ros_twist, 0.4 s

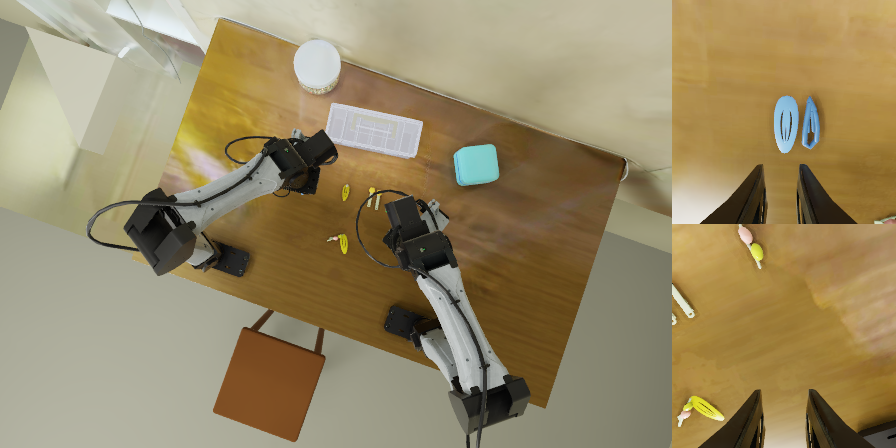R 200 -156 120, 9 -4 -99, -36 -93 1, 27. L 255 133 64, 1 0 -100, 12 -99 0, 21. Camera 157 -3 942, 3 2 -100, 34 -94 -1

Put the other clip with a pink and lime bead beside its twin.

right_twist: {linear: {x: -0.029, y: 0.105, z: -0.039}, angular: {x: 0.02, y: 0.06, z: -0.24}}
right_gripper: {position: 0.027}
left_twist: {linear: {x: -0.006, y: 0.099, z: 0.055}, angular: {x: 0.00, y: -0.10, z: -0.04}}
left_gripper: {position: 0.024}
